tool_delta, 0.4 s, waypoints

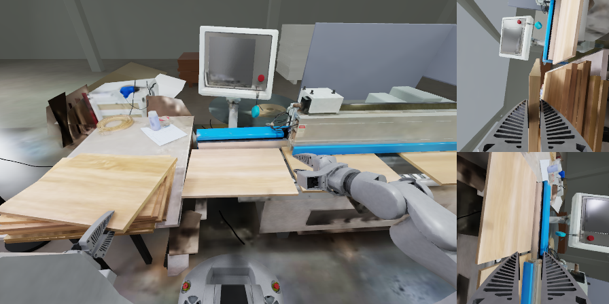R 256 431 520, -19 47 86, -10 -89 45, 44. L -346 489 329, 3 0 100, 13 99 0, 22. Base. Camera 665, 1 59 81, 100 -1 0

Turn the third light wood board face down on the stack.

R500500500500500500502 L482528496500501507478 B500500500
